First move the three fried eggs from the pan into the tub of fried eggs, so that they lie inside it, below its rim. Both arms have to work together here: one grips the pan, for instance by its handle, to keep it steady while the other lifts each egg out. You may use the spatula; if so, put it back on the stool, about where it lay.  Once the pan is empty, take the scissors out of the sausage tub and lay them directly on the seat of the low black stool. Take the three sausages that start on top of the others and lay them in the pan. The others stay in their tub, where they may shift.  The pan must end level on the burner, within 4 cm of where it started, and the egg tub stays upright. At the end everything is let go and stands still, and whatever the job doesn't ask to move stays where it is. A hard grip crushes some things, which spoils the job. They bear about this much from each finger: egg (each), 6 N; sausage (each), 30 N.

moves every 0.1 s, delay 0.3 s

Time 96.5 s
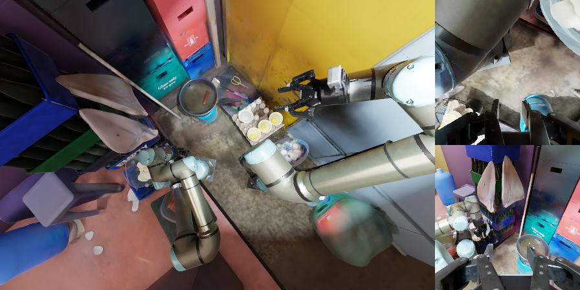C582 R537634304419557509512500599055 L427755270531594517413521544037

L472521432502501491500
L476526432504500493500
L477529434505499494500
L480536436507499497500
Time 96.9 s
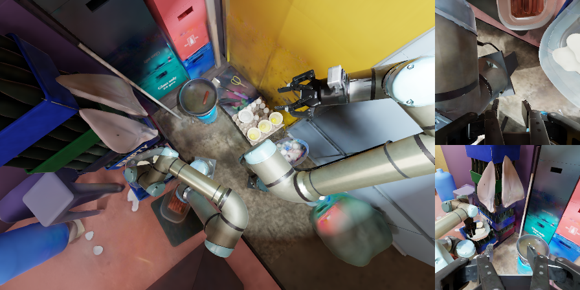C582 R537634304419557509512500599055 L415760246540591512416531545037

L481539437508499498500
L483545441509498501500
L483548444509497503500
L483554449510497506500
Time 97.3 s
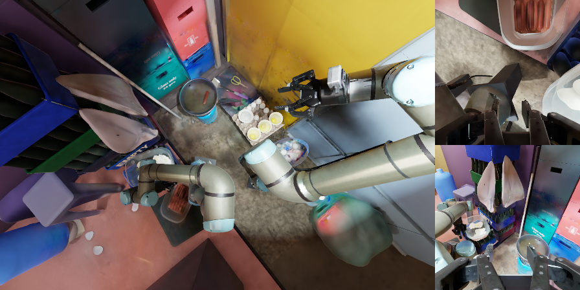C582 R537634304419557509512500599055 L407771222546587519418534546037

L483557451510496508500
L483560454511496510500
L483561456511495511500
L484562461510495511500
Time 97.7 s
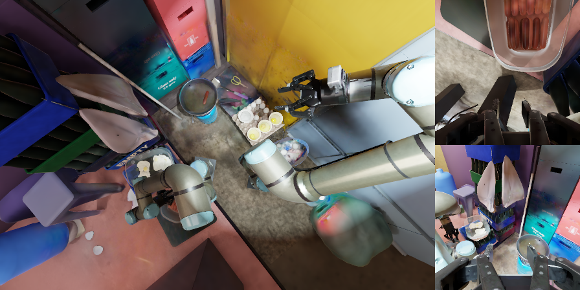C582 R537634304419557509512500599055 L401789202541586531415524547037

L485562466509495510500
L493557483506497507500
L498552497504499504500
L503537506
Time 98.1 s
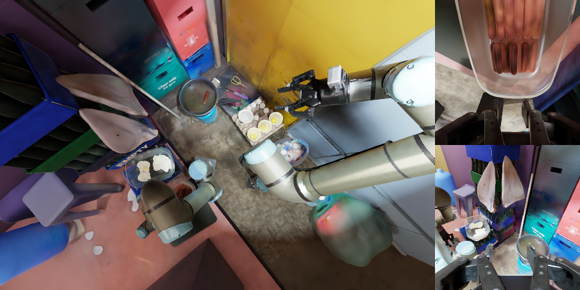C582 R537634304419557509512500599055 L395811187527586544410507544037

L503526505
L502511503
L501505502
hold
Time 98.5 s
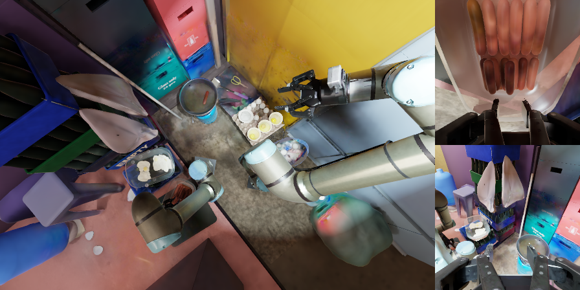C582 R537634304419557509512500599055 L394828184522585548409500542037

hold
L501505502
L501509503
L503521506500499500500
L504530507
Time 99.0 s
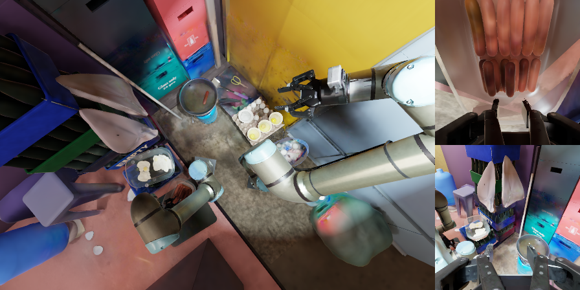C582 R537634304419557509512500599055 L394830185522585548409500542037

L505535509500498500500
L504533508
L503527508
L503523506
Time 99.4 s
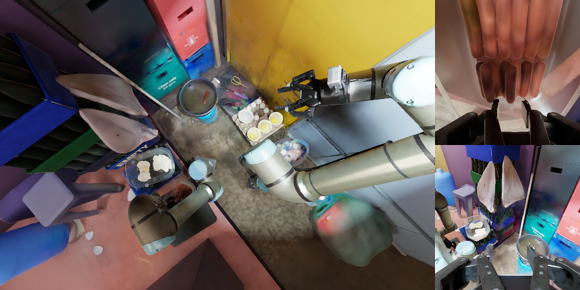C582 R537634304419557509512500599055 L395838187522585548409500541037

L502517505
L502514504
L501508503
L501503501
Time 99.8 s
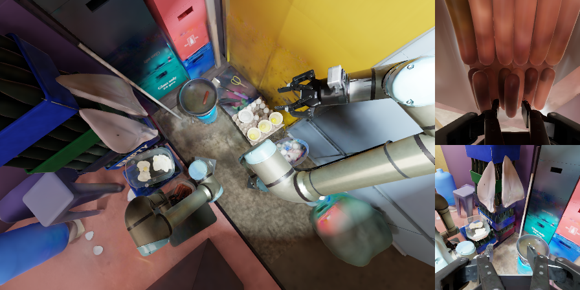C582 R537634304419557509512500599055 L397848189521585549408500540037

hold
hold
L500500500500500500484
L500500500500500500484
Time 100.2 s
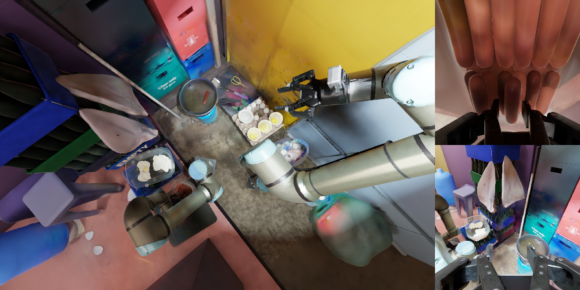C582 R537634304419557509512500599055 L397851190521585549408500540037

L500500500500500500485
hold
hold
hold
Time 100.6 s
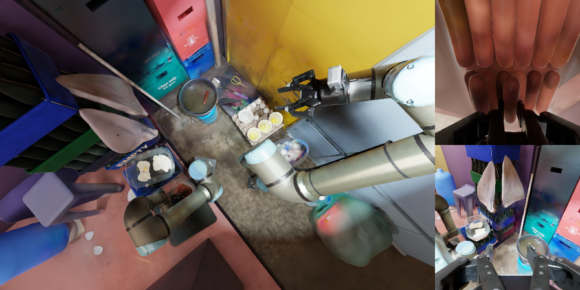C582 R537634304419557509512500599055 L397851190521585549408500540021

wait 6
L500494500
L500488500
L499475497
L498467495
L495460489
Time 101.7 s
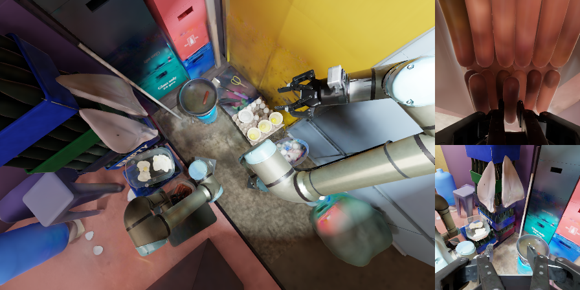C582 R537634304419557509512500599055 L397850190522585549408500540020

L492458485
L493467486
L495477490
L498491496
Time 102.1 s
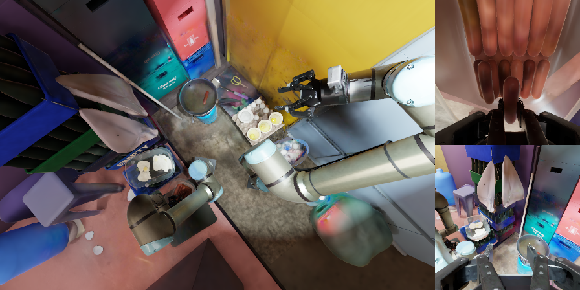C582 R537634304419557509512500599055 L396838188522585549408500540020

L498496497
hold
hold
L501494502499500499500
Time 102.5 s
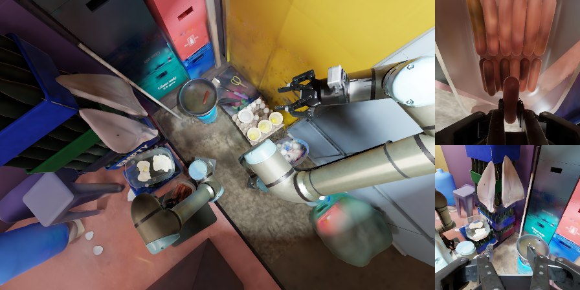C582 R537634304419557509512500599055 L395830185522585549408500540020

L502489505498501498500
L507474513496502495500
L511464518494503494500
L516448526492504491500
L518441530490505490500
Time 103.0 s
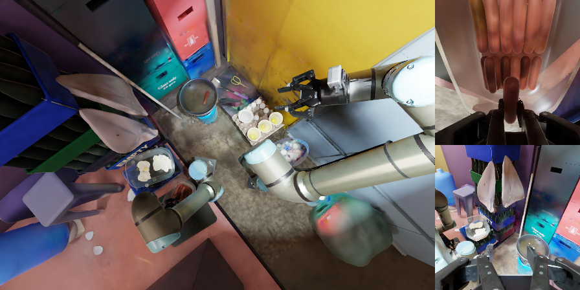C582 R537634304419557509512500599055 L395828186523585547409502541020

L519435535489506489500
L519435536489506490500
L518437540489505492500
L517439543490504494500
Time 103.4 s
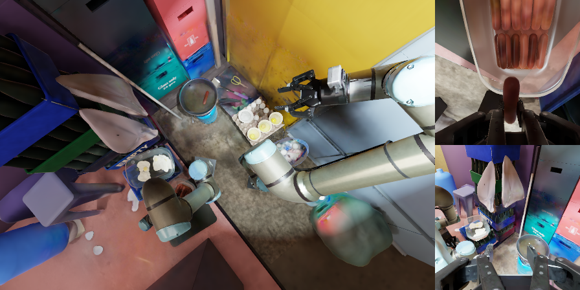C582 R537634304419557509512500599055 L401809196535586537412517545020

L515444549490504496500
L514447553491503498500
L514453559492502501500
L514456562494501504500
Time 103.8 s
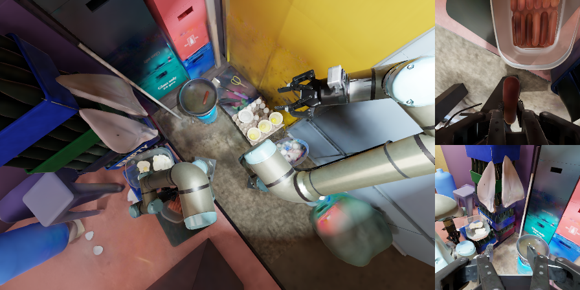C582 R537634304419557509512500599055 L407787210546586523417532547020

L516462565496501506500
L517465566497501507500
L521471568499500509500
L524474568500500510500
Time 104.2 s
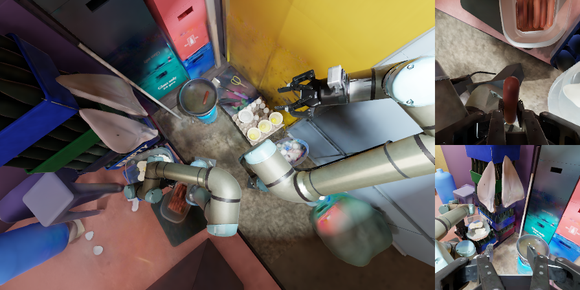C582 R537634304419557509512500599055 L412769232545588513418535546020

L530479569503499510500
L532481568505499508500
L534486569508498506500
L534488569510497504500
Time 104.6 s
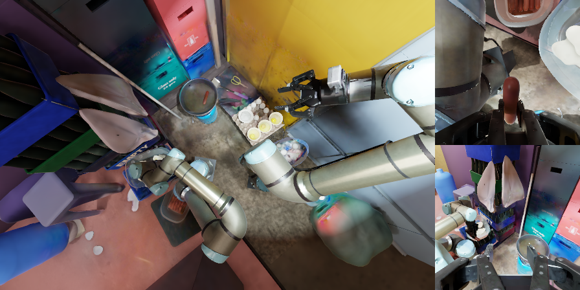C582 R537634304419557509512500599055 L420759256534593512415526545020

L532494571510496503500
L530497572509495503500
L524503574508494503500
L521506574507494504500
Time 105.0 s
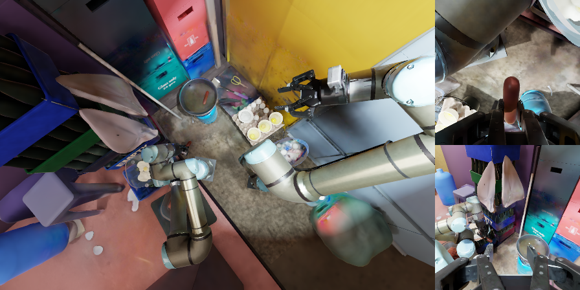C582 R537634304419557509512500599055 L431754282527594522412515545020

L516510575506493504500
L515511575506493504500
L512515575506492503500
L510517575506492502500
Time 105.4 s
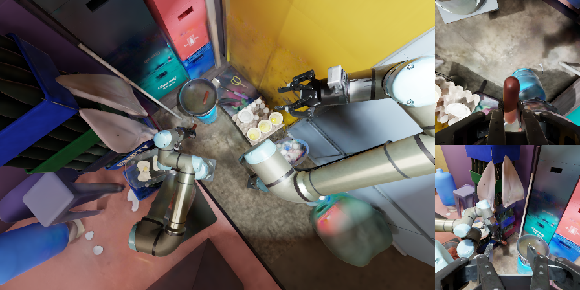C582 R537634304419557509512500599055 L440754309521592534408506539020

L507521575505493501500
L504522575505493500500
L501526573505494499500
L500528572505494498500
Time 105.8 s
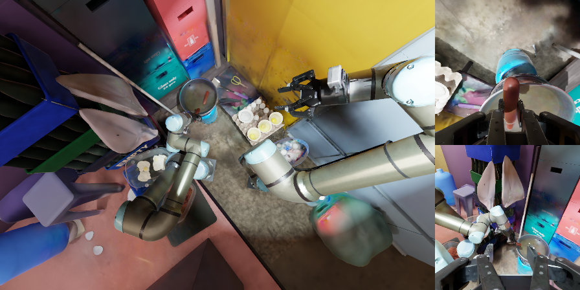C582 R537634304419557509512500599055 L444759336514590542405500531021

L499528563505495498500
L499527554504496498500
L499525532502497499500
L499524517
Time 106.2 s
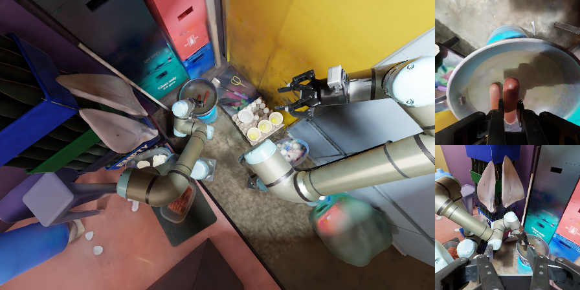C582 R537634304419557509512500599055 L444769362511587549403499523021

L500520504
L500518501
L500510500
L500504499
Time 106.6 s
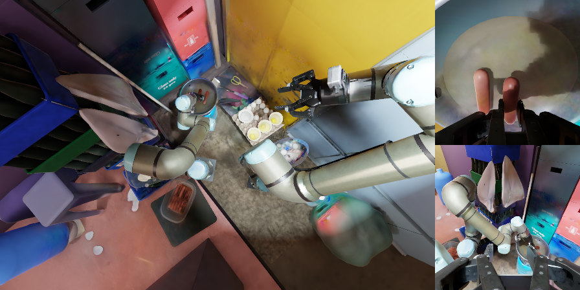C582 R537634304419557509512500599055 L444777374511585551402500520021

hold
hold
L501500500500500500516
L501500500500500500516
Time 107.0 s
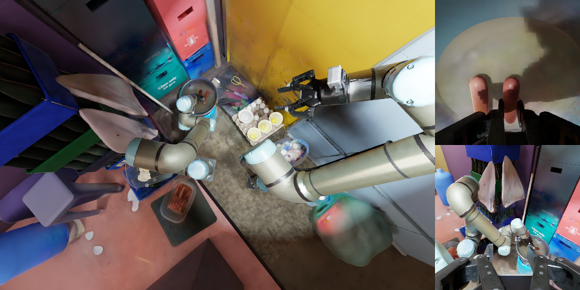C582 R537634304419557509512500599055 L444781374511585551402500520021

L500500500500500500515
hold
hold
hold
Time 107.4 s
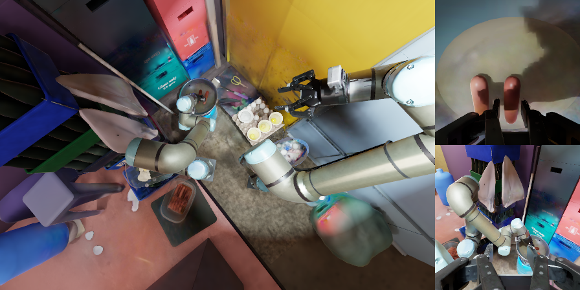C582 R537634304419557509512500599055 L444781374511585551402500520035

hold
L500494500
L500488500
L501474493
L501465485499501501500
L501464461497503501500
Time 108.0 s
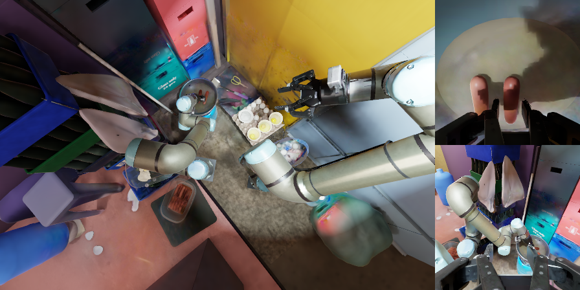C582 R537634304419557509512500599055 L444780374510585551402500520037

L501472443495504502500
L501479427495505502500
L500480426495506502500
L497482425495506501500
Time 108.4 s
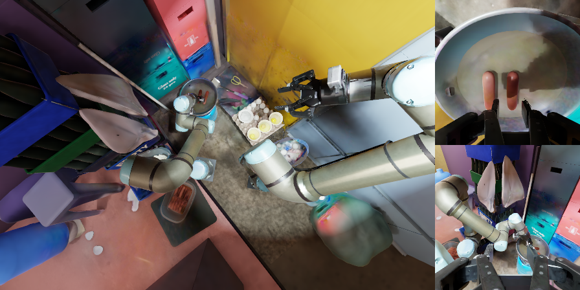C582 R537634304419557509512500599055 L444769365511587549402500522037

L495483426494507500500
L492485425494507498500
L490485425494507497500
L487487425494507496500
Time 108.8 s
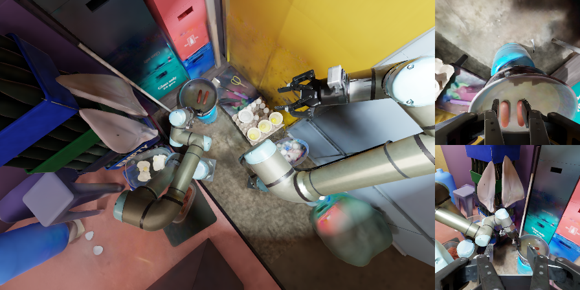C582 R537634304419557509512500599055 L444762338512590542404500529037

L486488426493507496500
L482490427493506496500
L479491427493505496500
L474495428493504497500
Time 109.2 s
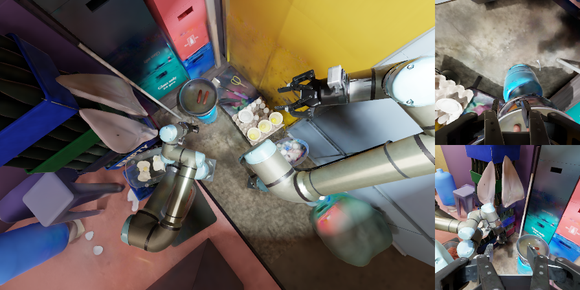C582 R537634304419557509512500599055 L440757310519592533407506537037

L471497429492504497500
L467503431491503496500
L465506432491503494500
L466512433493502492500
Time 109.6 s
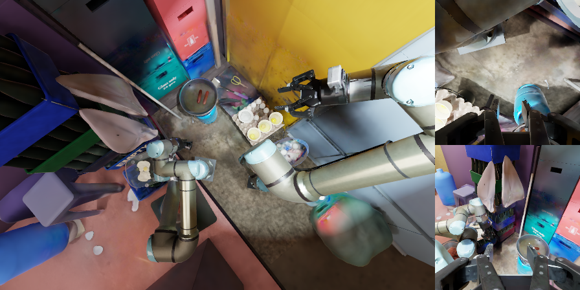C582 R537634304419557509512500599055 L432755284525594523410514542037

L468514433495501490500
L472520432498500489500
L475522431500501489500
L481528431502501491500
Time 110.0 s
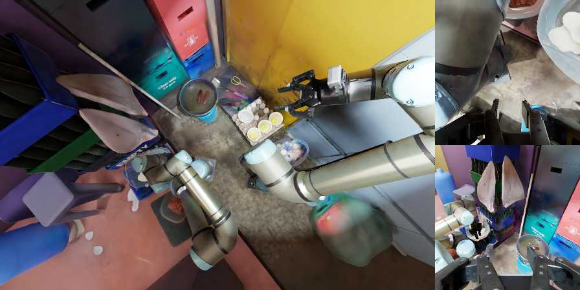C582 R537634304419557509512500599055 L420757259533594512413525543037

L483530432503501493500
L487536434504500495500
L488539435505501497500
L490545439506500500500
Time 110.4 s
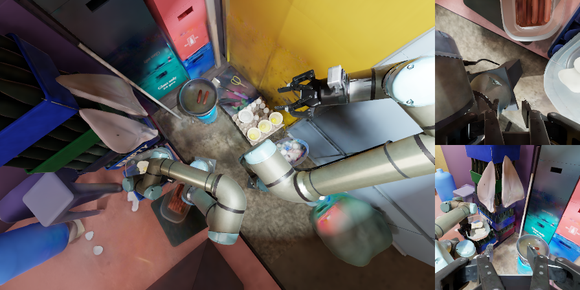C582 R537634304419557509512500599055 L412766234545589512418536544037

L490547441507499502500
L491552444507498505500
L491554446507498507500
L491557448508498509500
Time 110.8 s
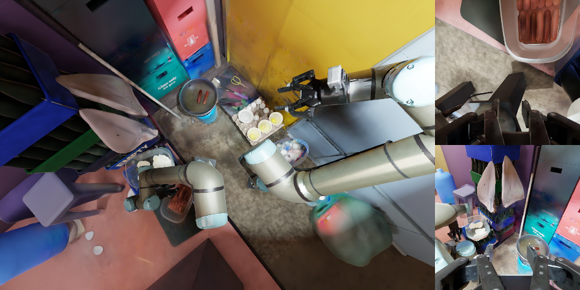C582 R537634304419557509512500599055 L408781211547586518419535547037

L491557450508497510500
L492559455508497510500
L494560460507497510500
L499556478504499506500
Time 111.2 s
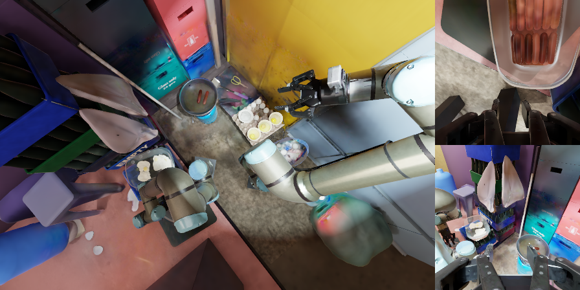C582 R537634304419557509512500599055 L405800191539588527415523547037

L503552492502499503500
L504537504
L504526503
L502510502
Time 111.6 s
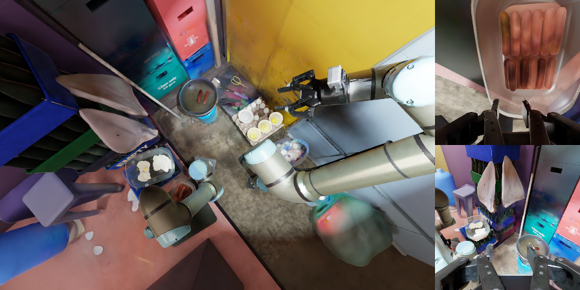C582 R537634304419557509512500599055 L403821179528589535412510546037

L501505501
hold
hold
L501505501
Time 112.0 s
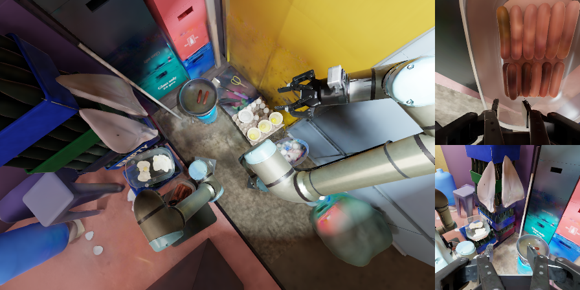C582 R537634304419557509512500599055 L404830180528589535412510546037

L501510502
L504522505500498500500
L505531507500497500500
L506536508500497500500
L506534507
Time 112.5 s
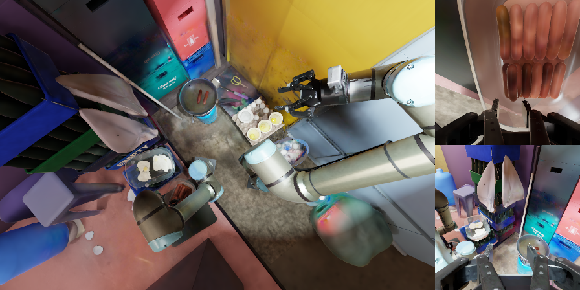C582 R537634304419557509512500599055 L405832181528589535412510546037

L505528506
L504524505
L502518504
L502515503
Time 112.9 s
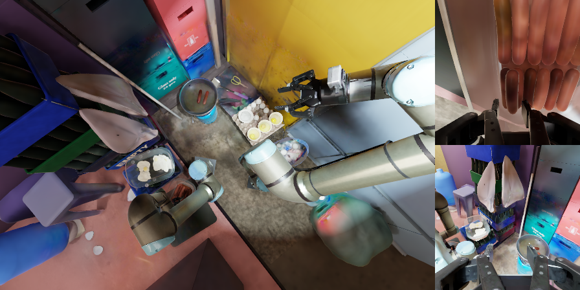C582 R537634304419557509512500599055 L407844183527589536410510543037

L501508502
L501504501
hold
hold
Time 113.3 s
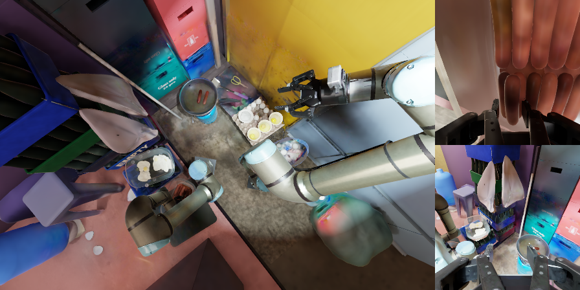C582 R537634304419557509512500599055 L407850184527589536410510543037

L500500500500499500484
L500500500500499500484
L500500500500499500485
hold
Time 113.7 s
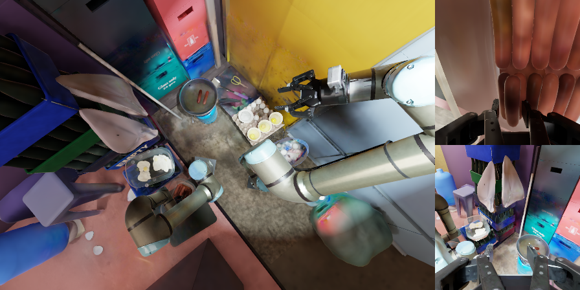C582 R537634304419557509512500599055 L408851185527589536410510543036

hold
hold
hold
hold
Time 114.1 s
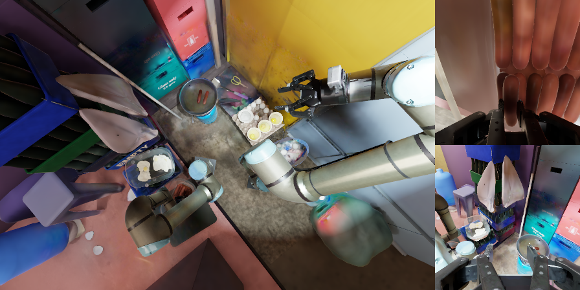C582 R537634304419557509512500599055 L407851185527589536410510542020

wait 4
L500494500
L500488500
L499475498
L497466497
L494458492
L492457489
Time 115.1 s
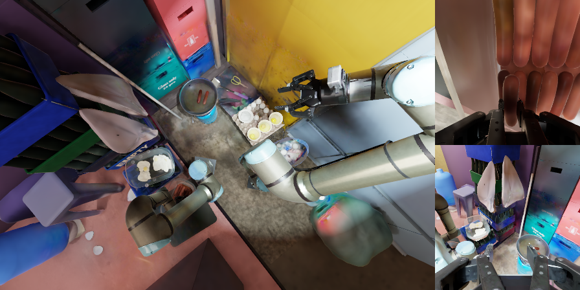C582 R537634304419557509512500599055 L408848185527589536410510542020

L492466489
L494476492
L497489496
L498495497
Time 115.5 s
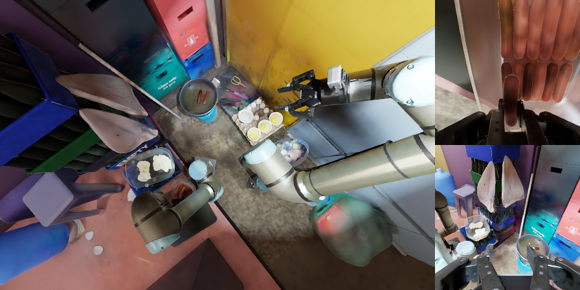C582 R537634304419557509512500599055 L406834182527589536410510542020

hold
hold
L500495502
L501490505499501499500
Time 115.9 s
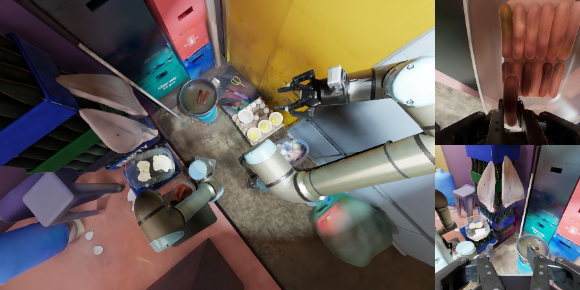C582 R537634304419557509512500599055 L405830181527589536410510542020

L503476514498502496500
L505467520496502494500
L507452529495503491500
L508445533494503490500
L508439538493504490500
L509439540493503491500
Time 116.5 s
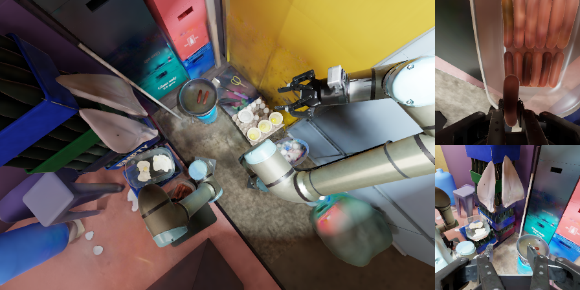C582 R537634304419557509512500599055 L406821186532589533411516543020

L509440544493503492500
L508441545493503494500
L507445549494503497500
L508448552495502498500
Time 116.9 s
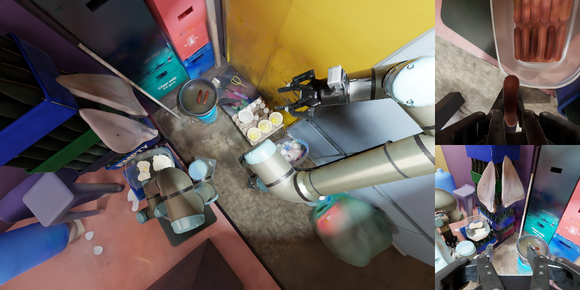C582 R537634304419557509512500599055 L409800200544586524416530545020

L507453556496501500500
L507455558495500502500
L509460561496500505500
L511463564497500507500
